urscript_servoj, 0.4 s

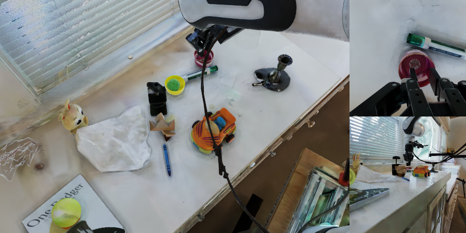R joints -13 13 -16 -110 6 123 -13, 543 -281 65, 2 0 -100, 30 95 1, 23. Camera 323 208 666, 25 -38 -89, -84 -55 0
servoj([-0.2192, 0.2239, -0.2832, -1.9146, 0.1108, 2.1509, -0.2314])
rq_move(187)

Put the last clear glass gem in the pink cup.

servoj([-0.1359, -0.0465, -0.2704, -2.2452, 0.0084, 2.2101, 0.3669])
rq_move(133)
